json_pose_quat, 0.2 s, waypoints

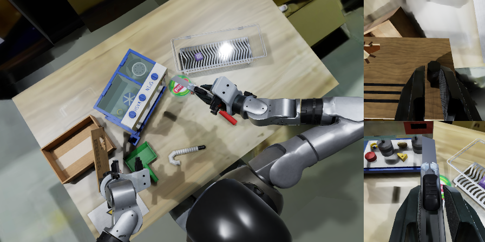R 233 -195 143, 87 18 -46, 20 -98 -1, 21. L 271 142 124, 43 14 -89, -72 66 -24, 12. Camera 149 -13 835, 10 -12 -99, -76 -65 0
{"right": {"position": [0.233, -0.195, 0.143], "rotation": [0.057, -0.851, -0.081, -0.515], "gripper": 0.021}, "left": {"position": [0.271, 0.142, 0.124], "rotation": [0.230, -0.414, 0.880, -0.028], "gripper": 0.012}}

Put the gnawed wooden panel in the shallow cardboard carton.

{"right": {"position": [0.227, -0.207, 0.125], "rotation": [0.062, -0.858, -0.084, -0.503], "gripper": 0.000}, "left": {"position": [0.283, 0.137, 0.130], "rotation": [0.215, -0.506, 0.833, -0.066], "gripper": 0.000}}
